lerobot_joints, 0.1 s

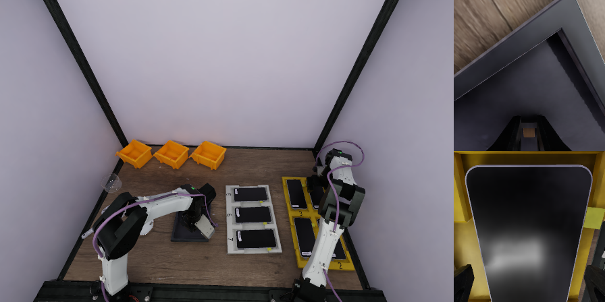R joints -24 141 125 -72 0 -23, 440 -499 34, 1 -1 -100, -2 -100 1, 87. L joints -42 113 74 -54 0 82, 256 83 19, -3 3 -100, -84 54 4, 11. Camera -83 -48 859, 69 0 -73, 2 -100 1
{"right_j1.pos": -23.7, "right_j2.pos": 141.4, "right_j3.pos": 124.7, "right_j4.pos": -72.1, "right_j5.pos": -0.3, "right_j6.pos": -22.9, "right_grip.pos": 99, "left_j1.pos": -41.9, "left_j2.pos": 112.6, "left_j3.pos": 74.2, "left_j4.pos": -53.6, "left_j5.pos": -0.2, "left_j6.pos": 82.0, "left_grip.pos": 13}

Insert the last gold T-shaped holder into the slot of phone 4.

{"right_j1.pos": -23.7, "right_j2.pos": 141.4, "right_j3.pos": 124.7, "right_j4.pos": -72.1, "right_j5.pos": -0.3, "right_j6.pos": -22.9, "right_grip.pos": 100, "left_j1.pos": -40.8, "left_j2.pos": 111.5, "left_j3.pos": 75.8, "left_j4.pos": -54.6, "left_j5.pos": -0.1, "left_j6.pos": 98.2, "left_grip.pos": 8}
